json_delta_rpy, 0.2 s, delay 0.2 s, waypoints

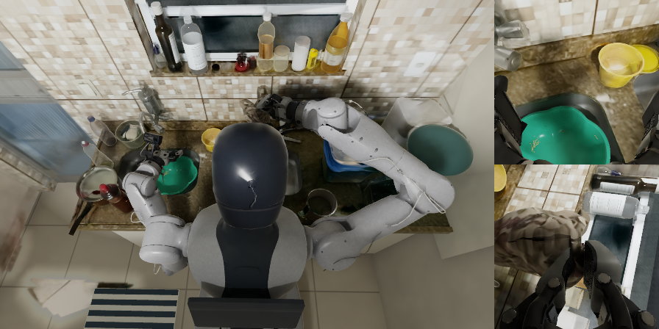R 414 -40 490, 51 79 -33, 18 28 94, 11. L 453 339 202, 92 -28 -27, -28 -96 3, 121. Camera -178 -21 1135, 49 3 -87, 2 -100 -2

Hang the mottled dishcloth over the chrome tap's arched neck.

{"right": {"position": {"x": 53.5, "y": 66.6, "z": -7.0}, "rotation": {"roll": -0.2, "pitch": 0.2, "yaw": 0.5}, "grip": 0.00}}
